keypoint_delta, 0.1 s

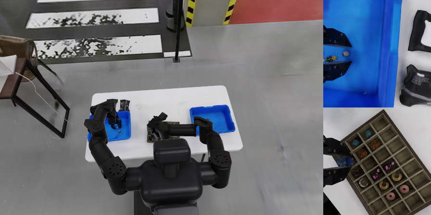R -55 1383 536, 0 100 0, 80 0 -60, 22. L -356 1421 632, -1 100 0, 98 1 18, 31. Camera 1437, 0 87 50, 100 0 0

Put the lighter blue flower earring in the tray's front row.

R499511498509499494492499506 L500500500504500501495500500
